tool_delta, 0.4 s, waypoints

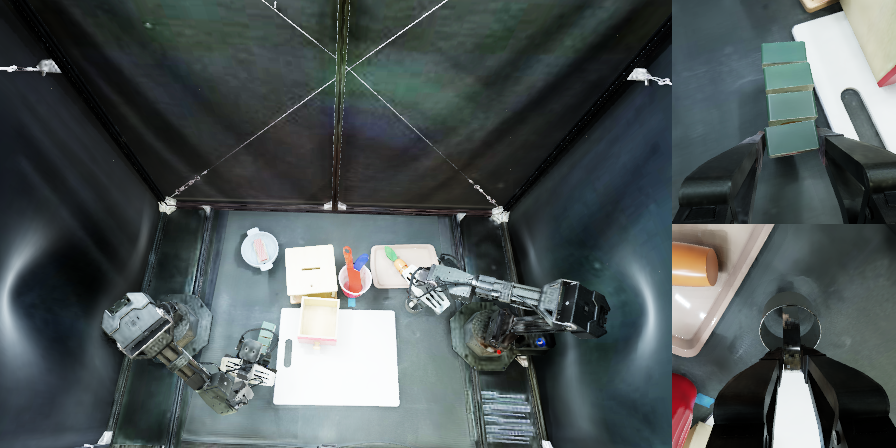R 272 1153 298, 2 100 0, 63 -1 -78, 11. L -193 1193 156, 19 69 69, 96 2 -29, 36. Camera 1241, 2 90 43, 100 -2 0

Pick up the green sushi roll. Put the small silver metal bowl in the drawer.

R447478418503498492489 L547546434488500508464
